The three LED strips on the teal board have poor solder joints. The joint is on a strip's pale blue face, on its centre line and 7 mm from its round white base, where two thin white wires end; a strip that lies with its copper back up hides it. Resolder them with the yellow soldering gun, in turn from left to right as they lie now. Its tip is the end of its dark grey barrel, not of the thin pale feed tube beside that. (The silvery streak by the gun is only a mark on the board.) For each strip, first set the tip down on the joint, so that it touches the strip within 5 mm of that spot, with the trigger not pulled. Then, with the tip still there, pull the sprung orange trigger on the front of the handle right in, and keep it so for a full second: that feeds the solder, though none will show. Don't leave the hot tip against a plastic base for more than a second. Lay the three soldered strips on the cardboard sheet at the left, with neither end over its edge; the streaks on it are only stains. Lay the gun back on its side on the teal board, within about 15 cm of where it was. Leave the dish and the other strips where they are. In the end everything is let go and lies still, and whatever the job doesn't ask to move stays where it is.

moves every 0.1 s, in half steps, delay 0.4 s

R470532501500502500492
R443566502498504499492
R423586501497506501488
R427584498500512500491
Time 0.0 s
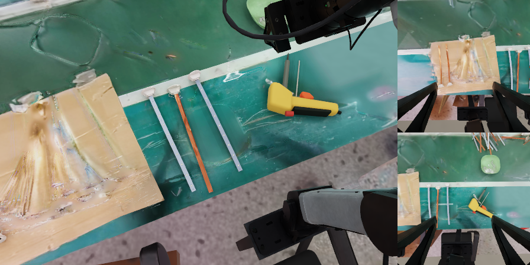C566 R542596342483587546592498538098 L415598291481588543593502536098

R428580499502516501488
R430578500502518501491
R431580503502520501488
R429586506500518500491
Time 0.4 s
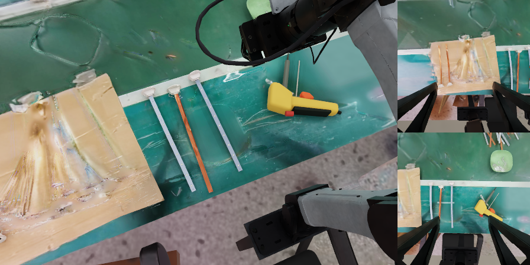C566 R529611343482589542591499541083 L415598291481588543593502536098

R427594505499518497488
R427594505499518497491
R427592505499518497488
R427590507501516498491
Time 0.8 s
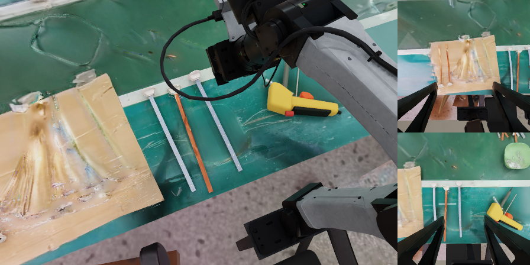C566 R516626342483589543592500538067 L415598291481588543593502536098

R435590507501514498490
R445590506501514498494
R469584504501512498500
R486580502501510498500
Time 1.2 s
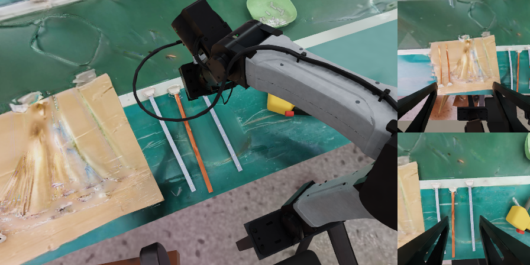C566 R502642343485590542594499534051 L415598291481588543593502536098

R497550501504506497500
R499524502
R496502503
R495498504
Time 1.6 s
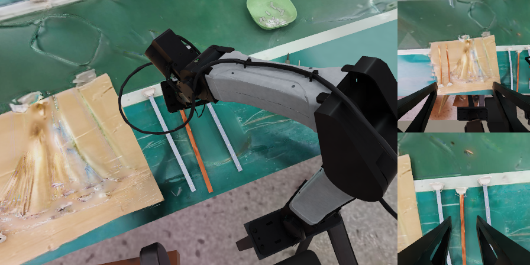C566 R495658343487590541595500530045 L415598291481588543593502536098

R495498504
R496498503
R496498503
R496498503
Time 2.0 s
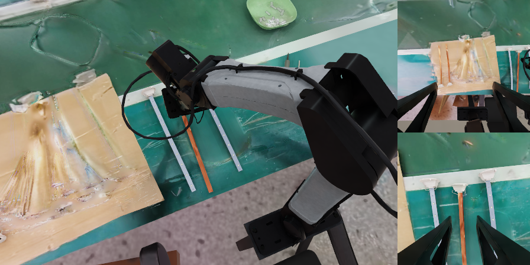C566 R495661343488590541596499530045 L415598291481588543593502536098

R496498503
R495498504
R496498503
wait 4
R493522510500498500500
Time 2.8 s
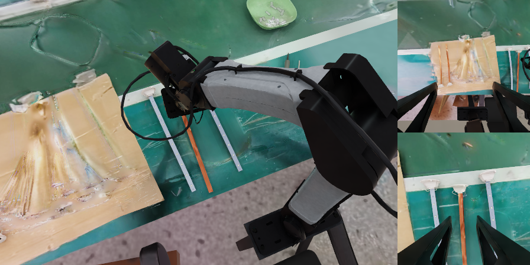C566 R495661343488590542596499529045 L415598291481588543593502536098

R490540515500496500500
R495542509496494498500
R501540507496494495500
R498532512498494499500
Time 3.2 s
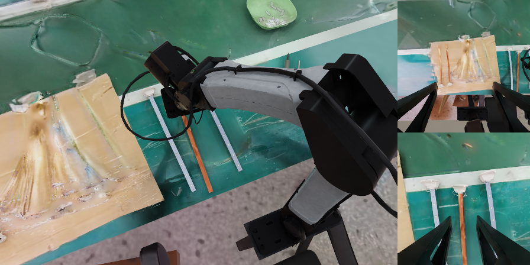C566 R494661344487589544596499529045 L415598291481588543593502536098

R496532512498494499500
R501528507496494498500
R503524506496496500500
R503520508496496500500
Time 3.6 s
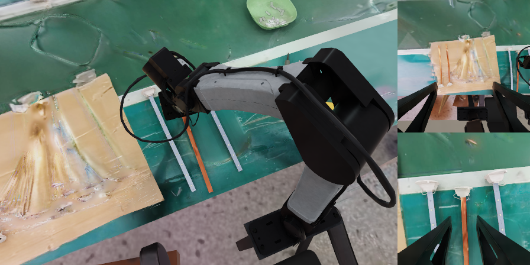C566 R492667346487589544595499531045 L415598291481588543593502536098

R503522508496496500500
R503522508496496500500
R502520510
R503516506
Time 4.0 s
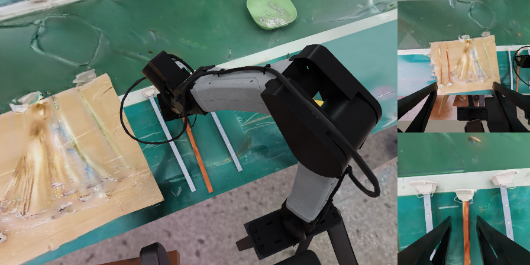C566 R491670347487589544595498532045 L415598291481588543593502536098

R503512504
R501508503
R502508501
R504508502
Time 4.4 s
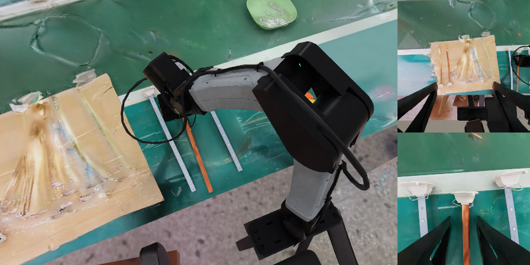C566 R491673348487589544595498532045 L415598291481588543593502536098

R502508501
R502508501
R502508501
R504508502
R504508502
R502508501
R503508499
R503508499
R503508499
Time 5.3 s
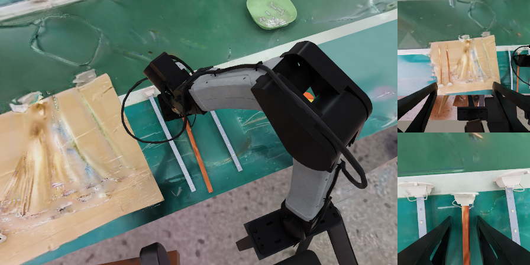C566 R491673348487589544595498532045 L415598291481588543593502536098

R503514499
R503520499
R505518498
R507518495495498497500
R510518494493498496500
R510518494493498496500
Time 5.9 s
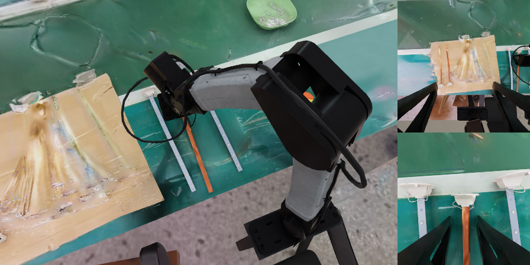C566 R490673349485588545595499533045 L415598291481588543593502536098

R508518493495498497500
R508518493495498497500
R510518494493500496500
R510518494494500495500
R510518494493500496500
R510518494493500496500
R510518494495500497500
R508518493493500496500
R510518494494500495500
R512508495494500495500
R513498496495500497500
R513498496495500497460
R511498497495500497460
R512498499497500496479
R511496501497500496492
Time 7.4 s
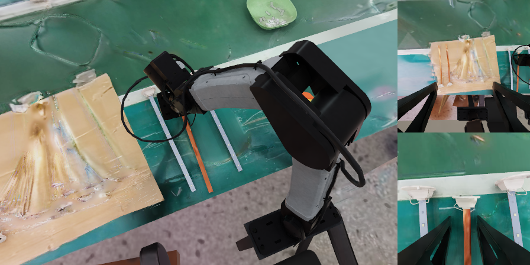C566 R490673349485588545594500533045 L415598291481588543593502536098

R511498501497500496492
R511496501497500496492
R511496501
R511496501
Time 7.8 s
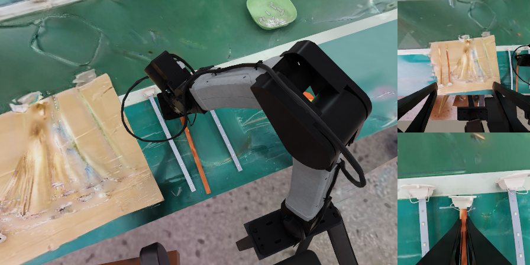C566 R490673349485589544594500533009 L415598291481588543593502536098

R511464501 L528508515503504481495
R511432501 L557518529507508461495
R502408505 L582524542511510445492
R485386517508500511492 L594524549513512435494
R474376525509502539492 L602522551515512431492
R475382523505506561492 L604520551514512429495
R482396513495508574492 L606516552517512428493
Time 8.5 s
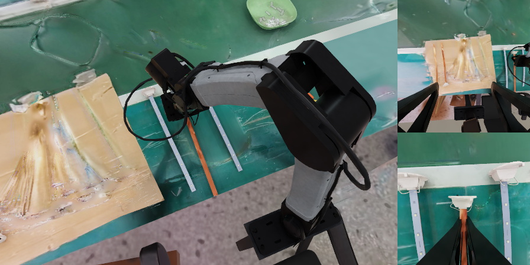C566 R495671345493593536594494533009 L420601294493589545594491533091

R485416494487506577492 L604514551517512428495
R484432483480504578492 L605510550515512427492
R481432479479502579492 L606508548514512426495
R482430477480500582492 L605506545513512423492
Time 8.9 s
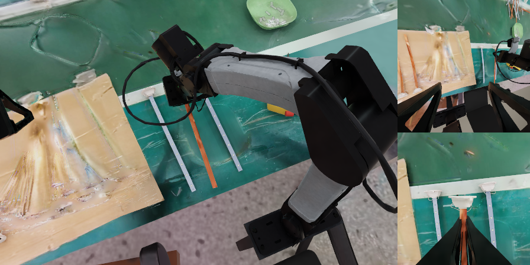C566 R494655350474588540595514529009 L433606301524584549587460527081

R483426476480500582492 L605506541511512422495
R484426474478500581492 L604504538509512421493
R485424472478498581492 L605502532505514421495
R488424471476498582492 L605500527499516419492
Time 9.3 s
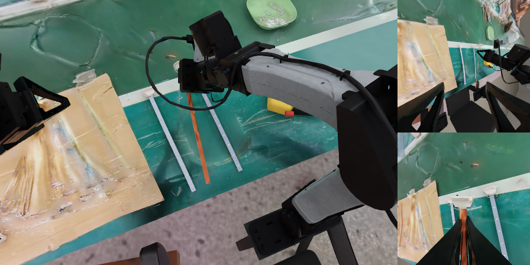C566 R495648351446575538584550521009 L447611310551568553572432517071

R490426468474498581492 L603502522495518419494
R492430467470496579492 L601508514487518417493
R497432467468496576492 L597518508476522416495
R500438469464496574492 L589538501457520431500
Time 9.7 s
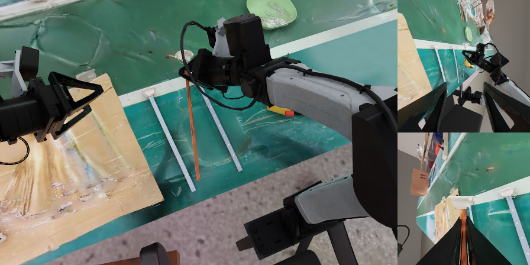C566 R494639352422549538558580515009 L461614320572540557548412502062

R503454472458494573492 L582558506441516449500
R502486479457494548492 L577558517449508469500
R500510487459494524492 L566546530470500484500
R498502490477494510492 L538528526484496492500
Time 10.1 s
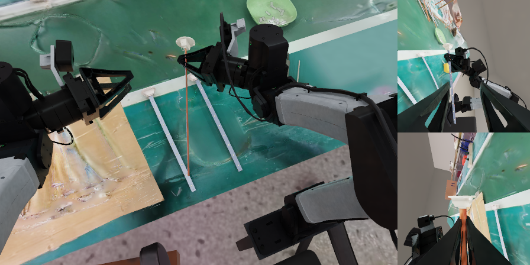C566 R494625351409512539519597515009 L476614326585505552518403481055

R499492493492496507492 L513516518489494494500
R499492493497496505492 L501500512496494498500
R499492493 L500496509
R499494493 L501496507
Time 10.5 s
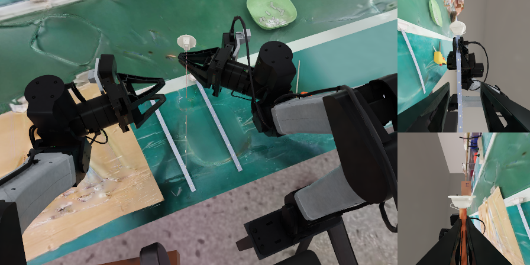C566 R494624349407501537500600498009 L489623328589505545505400501055

R499496493 L502496505
R499496493 L502496505
R499496493 L503496504
R499494493 L503496504
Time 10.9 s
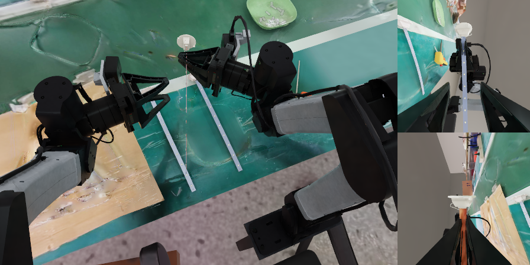C566 R494624349407500537498600497009 L489624329588505547504400502055

R499494493 L503496504
R498496495 L503496504
R500496496 L503496504
R500496496 L501496503
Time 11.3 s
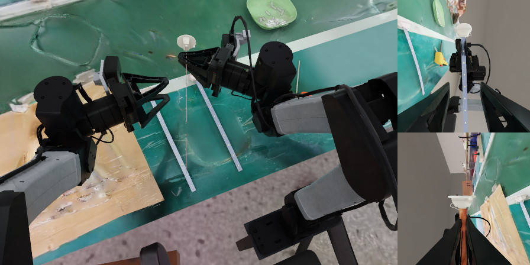C566 R494624349407500537498600497009 L488624329588505547504400502055

R500496496 L501496503
R500496496 L501496503
R500496496 L501496503
R500496496 L499496502
